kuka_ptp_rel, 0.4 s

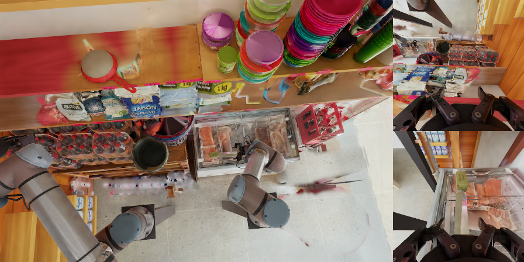R joints 51 47 35 -150 -65 48, 428 -334 -777, 1 53 -85, 100 -1 0, 87. L joints 123 -109 100 -107 -105 28, 347 603 452, 50 -1 -87, -2 100 -2, 88. Camera 85 14 1264, 27 -2 -96, -9 -100 0

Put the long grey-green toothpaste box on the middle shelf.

R: PTP_REL {A1 0.09, A2 1.12, A3 -1.99, A4 0.83, A5 0.07, A6 0.12}
R: GRIP(47.2)
